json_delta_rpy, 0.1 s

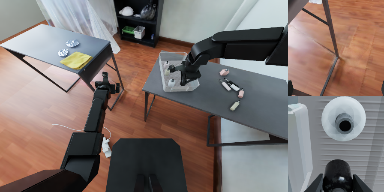R 547 -198 43, 0 0 -100, 100 2 0, 31. L 610 259 -72, 85 7 -52, 1 -99 -13, 99. Base. Camera 218 25 439, 50 0 -87, 0 -100 1

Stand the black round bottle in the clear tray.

{"right": {"position": {"x": -0.8, "y": 0.3, "z": -3.2}, "rotation": {"roll": 0.0, "pitch": 0.2, "yaw": 0.0}, "grip": 0.22}}
